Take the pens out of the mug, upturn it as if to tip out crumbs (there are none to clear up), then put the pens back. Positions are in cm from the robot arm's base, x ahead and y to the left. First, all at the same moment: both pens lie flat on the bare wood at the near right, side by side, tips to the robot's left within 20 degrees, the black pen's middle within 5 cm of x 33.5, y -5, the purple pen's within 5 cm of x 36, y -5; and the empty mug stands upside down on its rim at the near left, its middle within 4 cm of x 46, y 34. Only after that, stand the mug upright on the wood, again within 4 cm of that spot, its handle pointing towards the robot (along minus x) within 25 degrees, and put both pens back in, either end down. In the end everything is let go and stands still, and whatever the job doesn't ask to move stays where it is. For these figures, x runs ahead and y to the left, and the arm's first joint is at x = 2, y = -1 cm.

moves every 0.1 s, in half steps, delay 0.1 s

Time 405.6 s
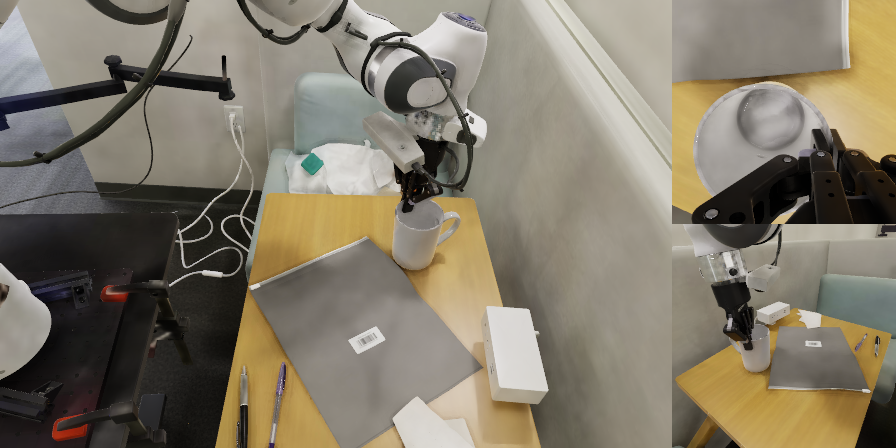C545 R535654416486599494455499590007e453528371

R506510499
R506510499
R504510498
R504510498
R504496498
R503484500
R500468500498492499494
R497454500498486499494
R490448500498474499494
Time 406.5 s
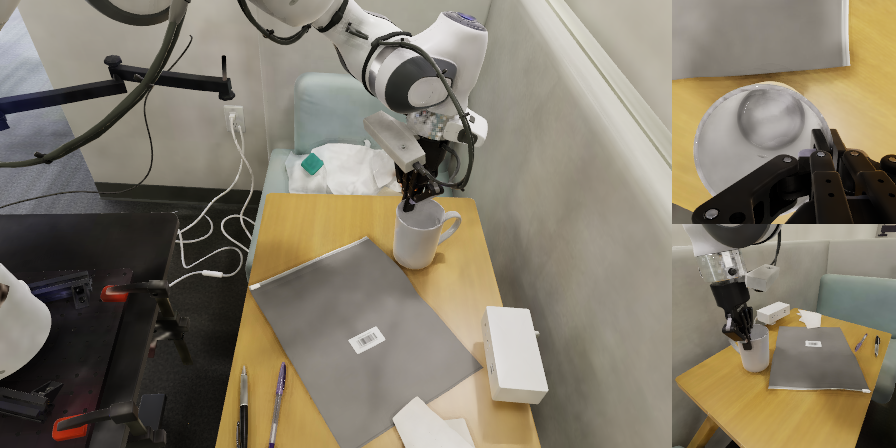C545 R536654416487599494455499589007e453528372

R482442497497464498494
R475442494497456498494
R465444490496450499494
R459448486496446499494
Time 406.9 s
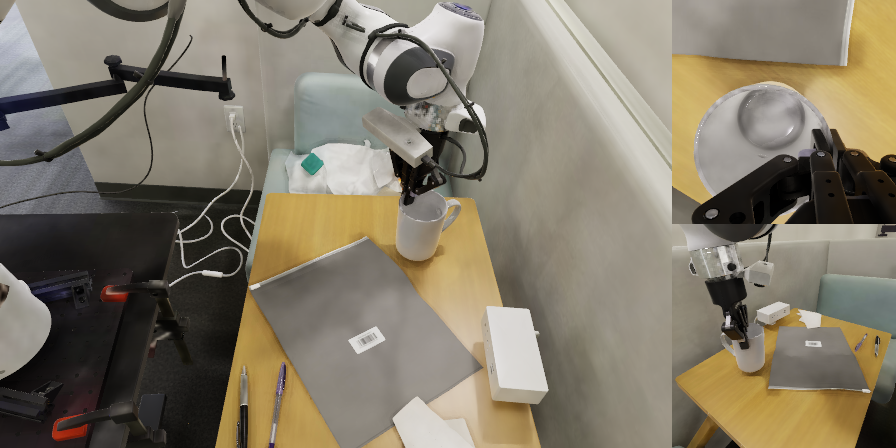C545 R535651419488599494440498580006e452526372

R457450484496444499494
R457452484497444498494
R459454486497442498494
R459458486498442496494
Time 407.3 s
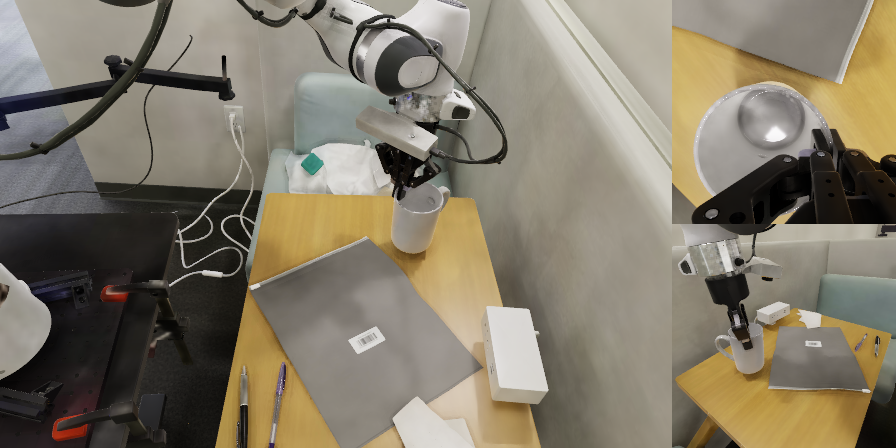C545 R531649420490599490421498562006e450523371

R460460484498444496494
R460462484498444496494
R461462482498444496494
R460462484498442496494
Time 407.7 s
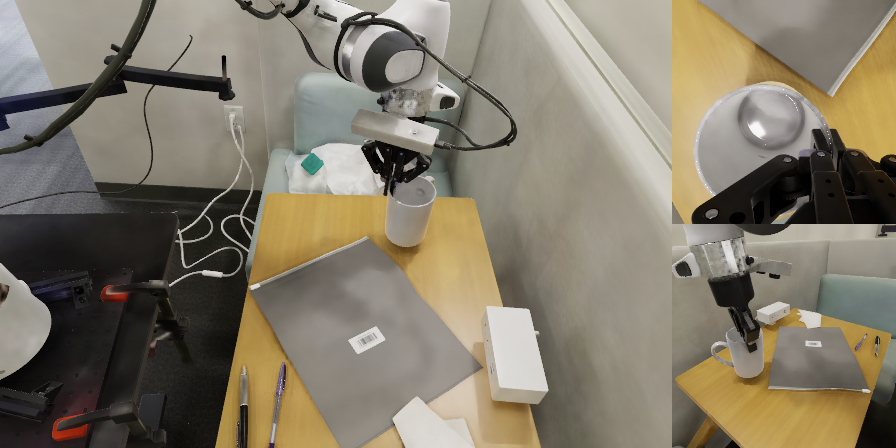C545 R527648421493599488407498538006e448519371

R462462485498442496494
R462462485498442496494
R463464483498442496494
R463464483499444494494
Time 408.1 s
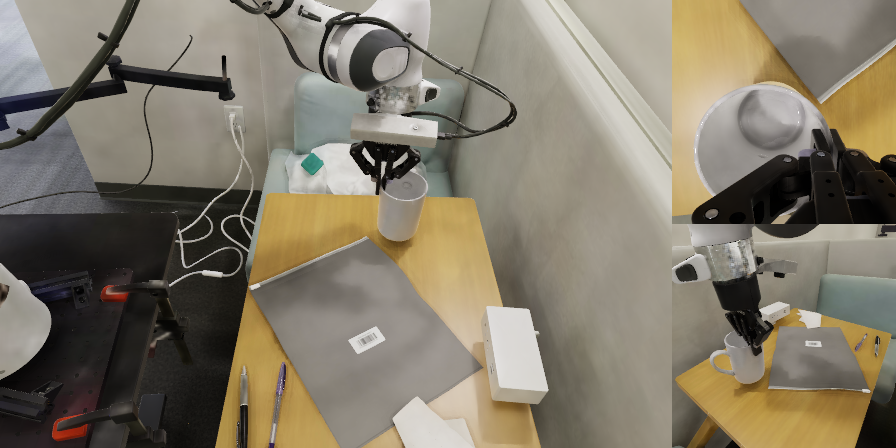C545 R523648422496599487401498514006e447517370

R464464485499444494494
R464462485499442494494
R462462485498442496494
R463462486498442496494
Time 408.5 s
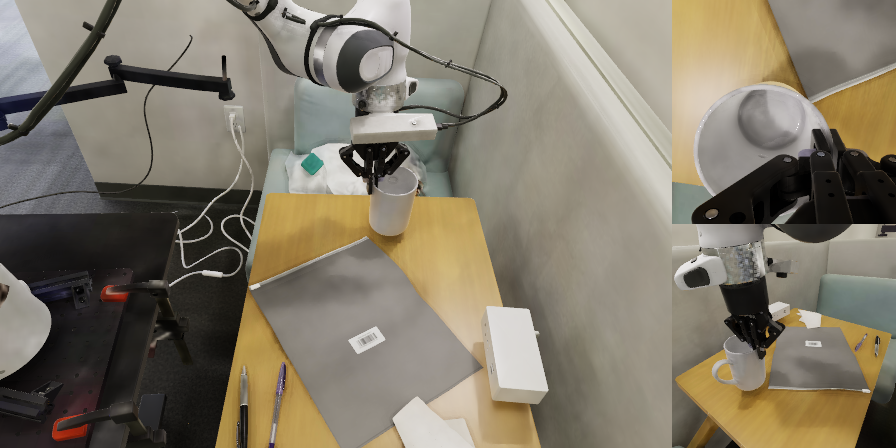C545 R518649423500599487402498483006e445514369

R464462485499442494494
R464462485499444494494
R464464485499444494494
R464464485501444496494
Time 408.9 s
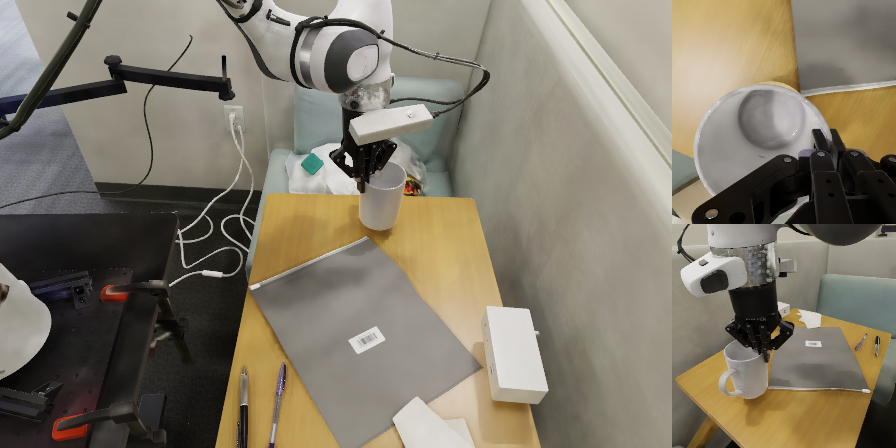C545 R514648423504599488410498456006e444511367

R466464486501442496494
R466464486501442496494
R466462486499442494494
R466464486499442494494
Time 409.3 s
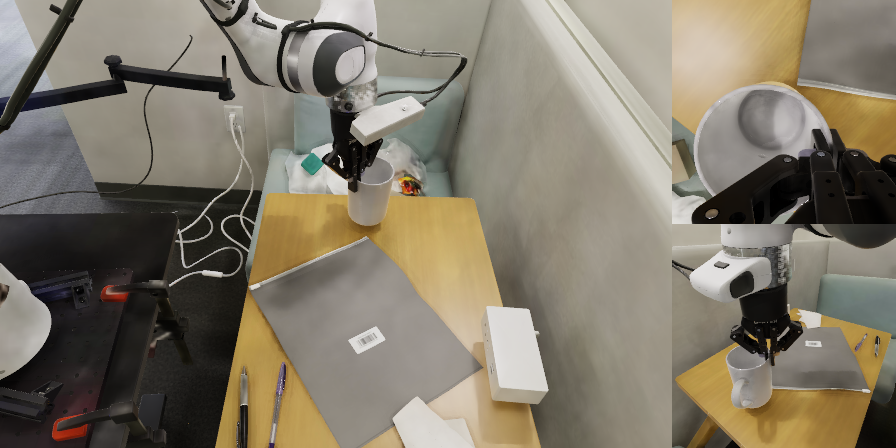C545 R510648424507599490425498433006e442509365

R465464487499442494494
R465468487499442494494
R465470487500444493494
R465472487500442493494
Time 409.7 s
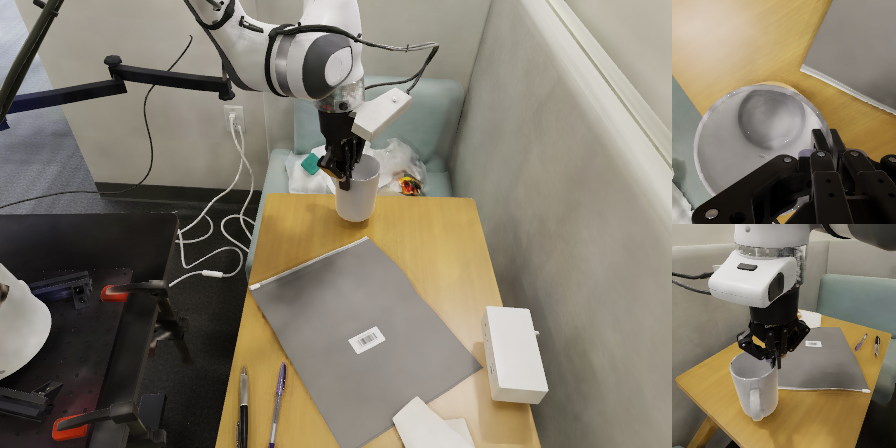C545 R506648425509599493447499415006e442507363

R465474487501442496494
R466474486501442496494
R468474487501442496494
R470480486500448493494
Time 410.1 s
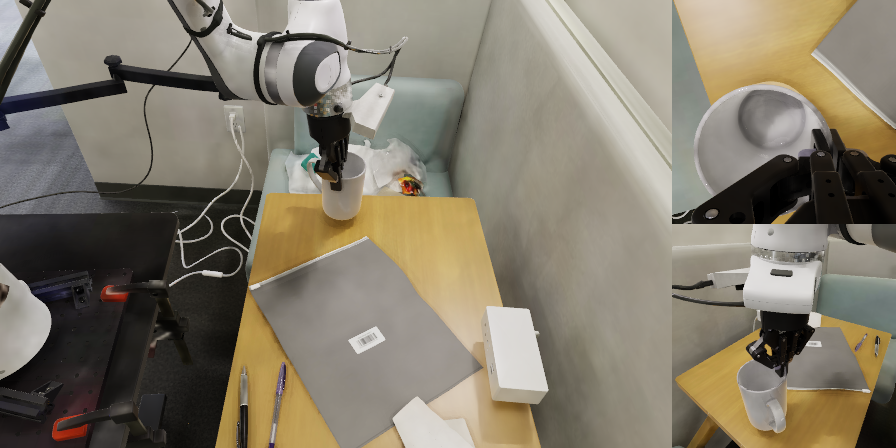C545 R502649426510599496472499404006e441506362

R470484486500452493494
R475492487499464494494
R480496486501474496494
R488494489501482496494
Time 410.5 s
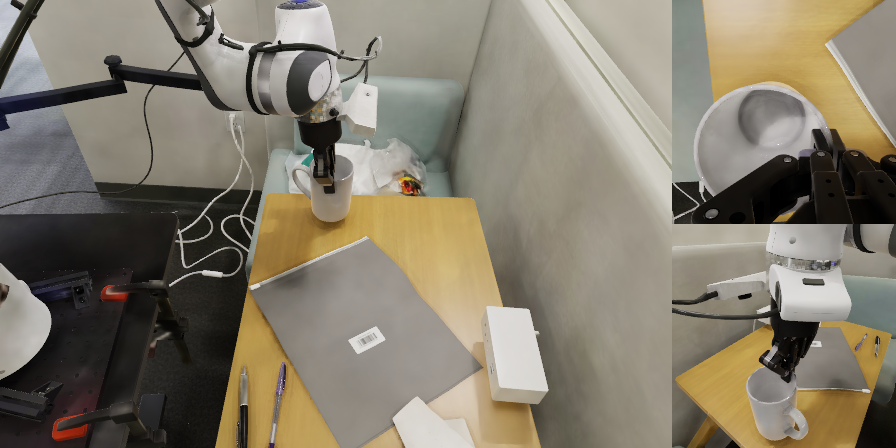C545 R498651426512599499493499400006e442506361

R494496491501488496494
R497500490501492496494
R499502492501494496494
R501500491502494494494
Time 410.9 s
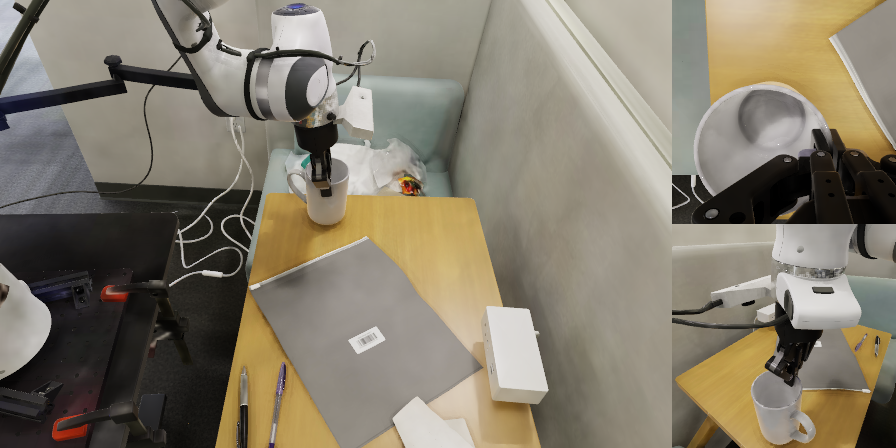C545 R497653426511599499498499400006e442506361

R504498491502496494494
R502502490
R500502490
R500500490
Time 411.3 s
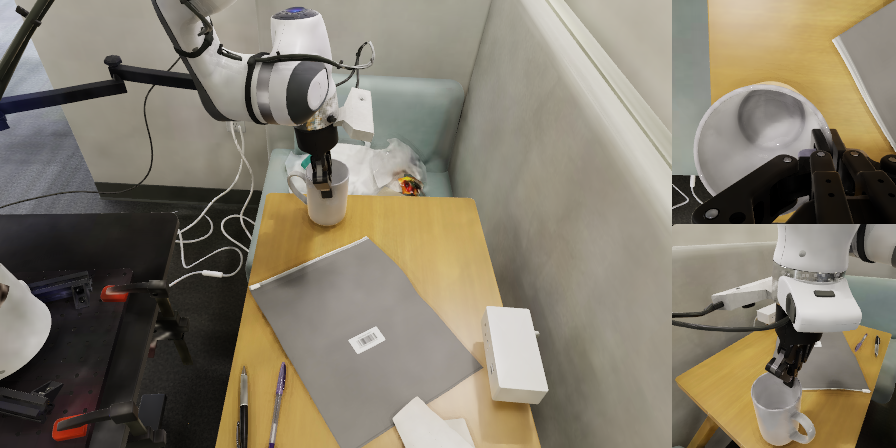C545 R497654426512599500499500400006e443507361

R498500489500500497520
R497502490500500497520
R497500490500500497519
R498500489500500497511
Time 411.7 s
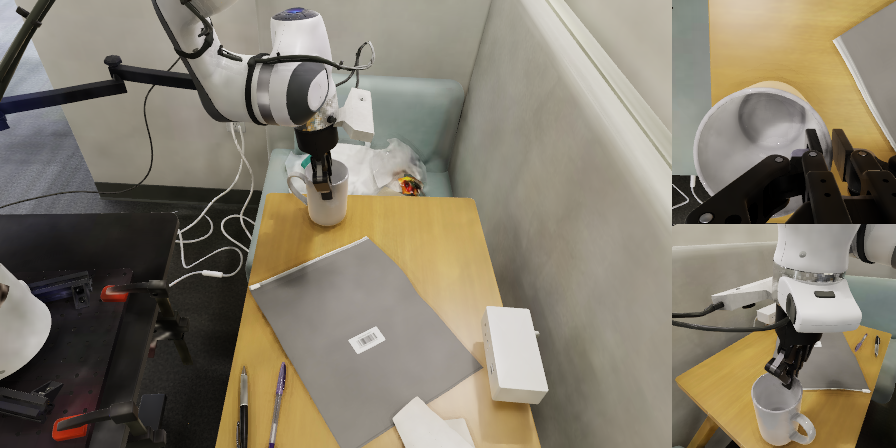C545 R497654426512599500500500400020e443507361

R498498489
R496498492
R493496495
R494494498
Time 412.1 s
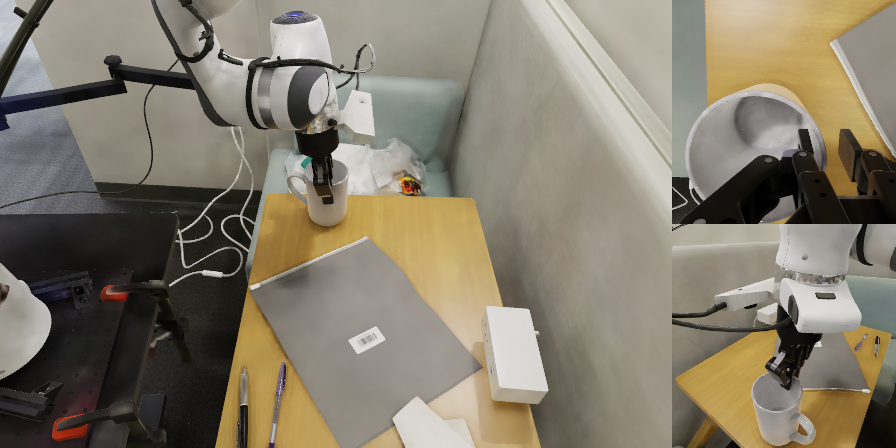C545 R498655425513599500500500400027e443507361

R496492499
R500492497
R501492496
R501494496
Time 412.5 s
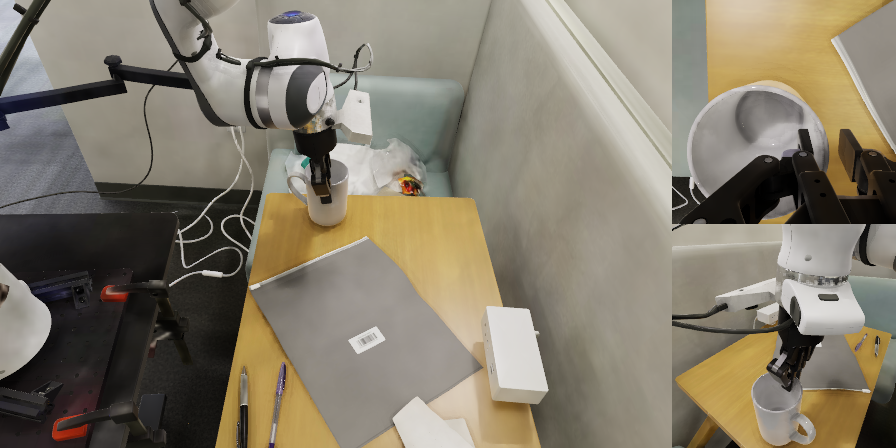C545 R497655425513599500500500400027e443507361

R500496497
hold
hold
hold
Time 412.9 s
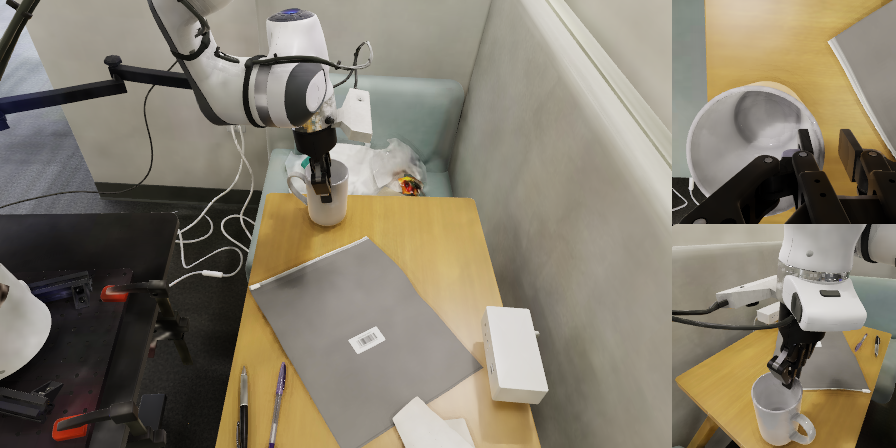C545 R497654425514599500500500400027e442506361

hold
R500488500500500493500
R502476501499500487500
R500458500499500477500
R497444498499500470500
R490440490501500464526
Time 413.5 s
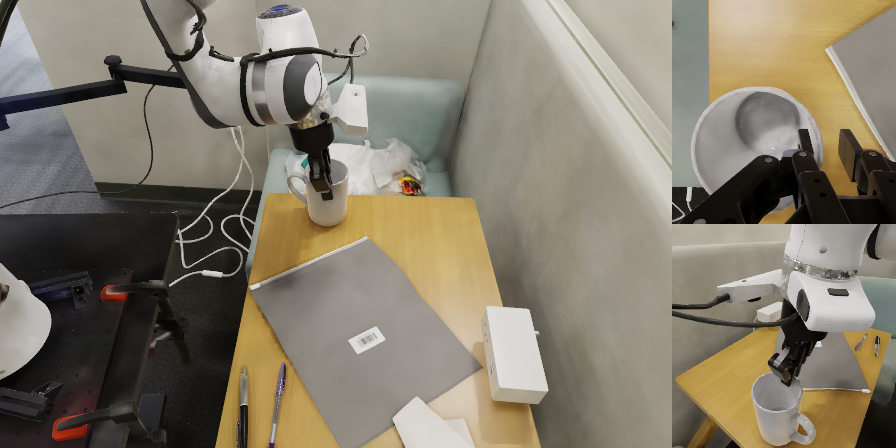C545 R498651425521598499500499400027e439504362

R482440485502500460526
R474450474501500457523
R468458470502500455515
R464462467502500452506
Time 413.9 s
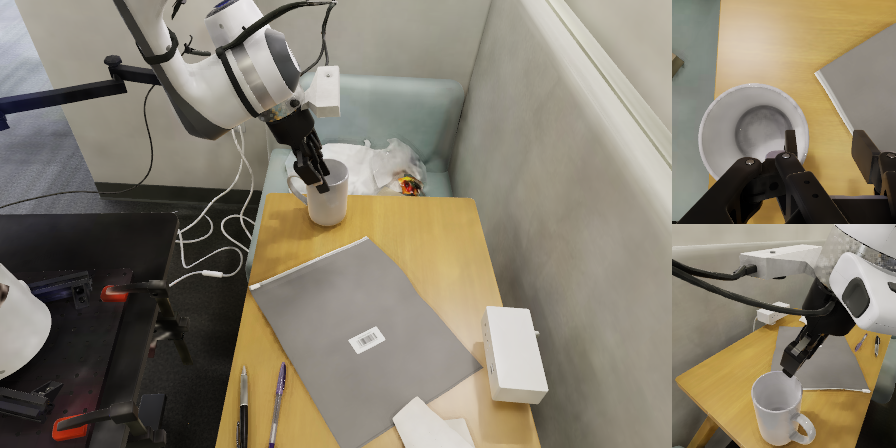C545 R496644423542591500501499400049e429497365

R468464463501502450500
R472462463499502446500
R474460464500502444500
R473456466502502442500
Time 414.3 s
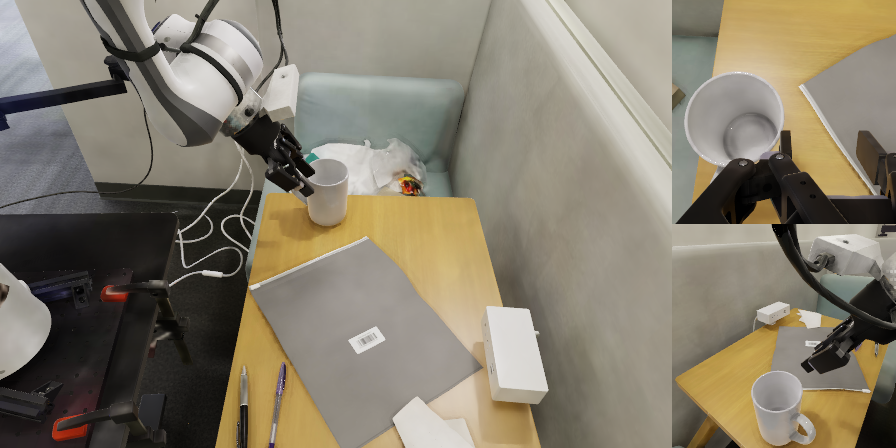C545 R490641418560580501502500400052e422493366

R470456469502500442500
R469456471502500442500
R471456472502498442500
R475462480500500444500
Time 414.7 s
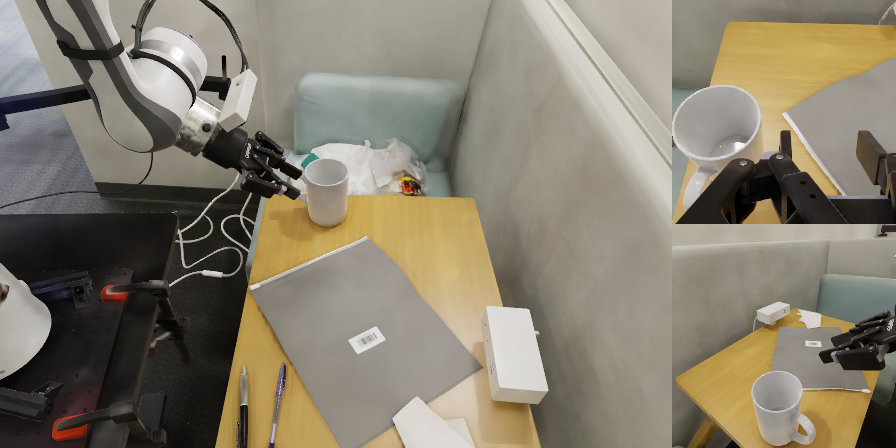C545 R485636412581558500500499400052e415491368

R479472488499502446500
R488492504496506446500
R494514515495514448500
R499534526491520450500
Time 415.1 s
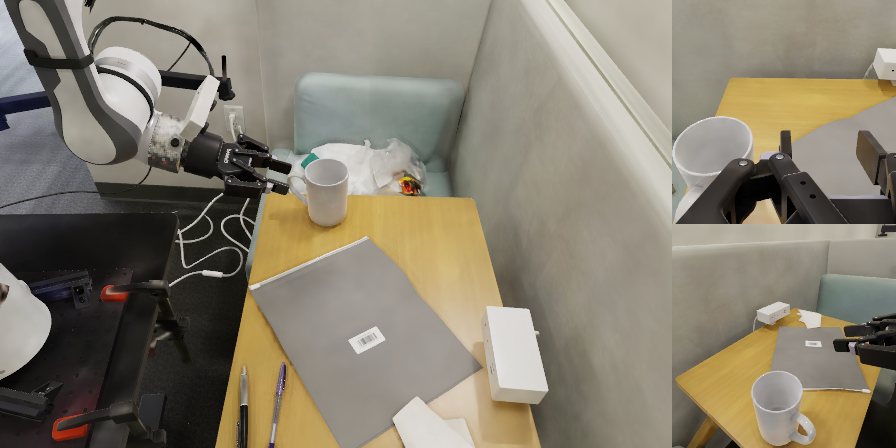C545 R482630409594534500500500400052e413494375

R505550538490526451500e525644659
R509562543490528451500e519662658
R508564540491528454500
R508558527493524465500
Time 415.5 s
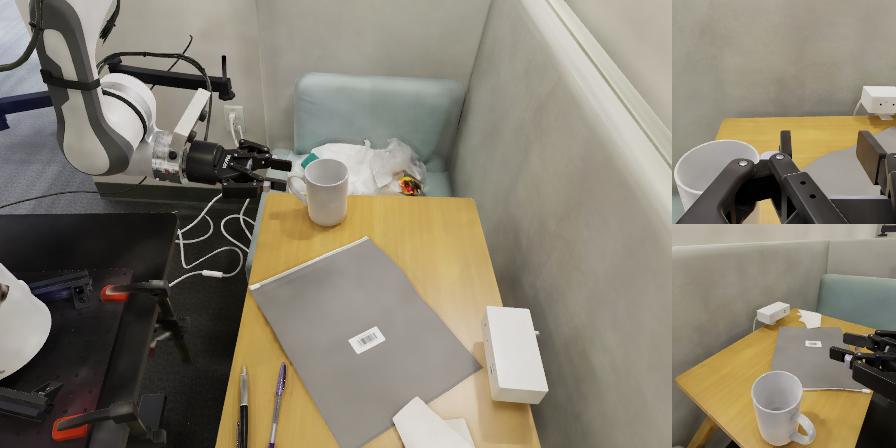C545 R481632414599511491491499400052e415507392

R509552519492524470500
R509542511492522473500
R508534510494522474500
R501532508493520475500
